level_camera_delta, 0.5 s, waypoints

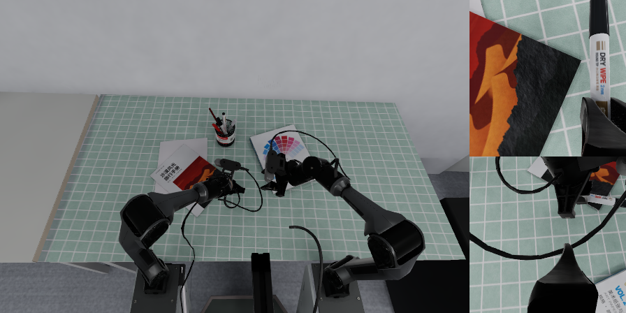R 99 759 368, -60 79 10, 12 -4 99, 50. L -31 886 407, 9 90 43, 96 4 -27, 14. Camera 949, 0 86 52, 100 0 0

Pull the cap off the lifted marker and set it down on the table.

R452519503496472502499 L463461454499574496486
